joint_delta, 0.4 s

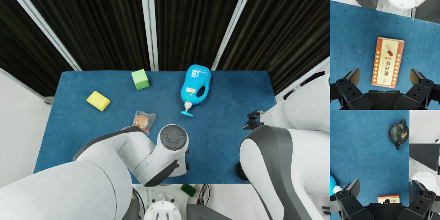R joints 0 -41 0 -154 0 113 44, 330 -248 301, 0 1 -100, -100 -2 0, 85. L joints -24 1 -17 -156 1 157 77, 306 -15 77, 1 0 -100, -27 96 0, 85. Camera 193 1 835, 39 3 -92, 7 -100 0

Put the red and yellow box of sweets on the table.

L502577520510562556526500
